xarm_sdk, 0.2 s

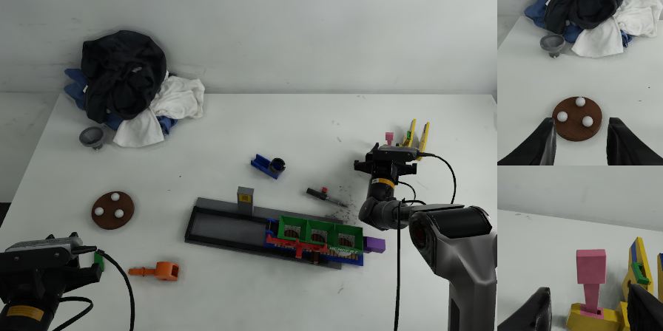R 570 -338 61, 92 -36 -15, -30 -90 30, 40. L 234 318 255, 91 12 -40, 12 -99 -4, 29. Camera 18 25 774, 57 0 -82, 0 -100 0
right.set_servo_cartesian([570.0, -338.1, 60.6, 116.6, -70.1, 43.4])
right.set_gripper_position(342)
left.set_servo_cartesian([234.1, 317.6, 255.4, -174.9, -66.3, 2.0])
left.set_gripper_position(244)

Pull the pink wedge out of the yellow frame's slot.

right.set_servo_cartesian([578.9, -343.1, 54.5, 119.0, -69.8, 40.8])
right.set_gripper_position(351)
left.set_servo_cartesian([234.1, 317.6, 255.4, -174.8, -66.3, 1.9])
left.set_gripper_position(251)
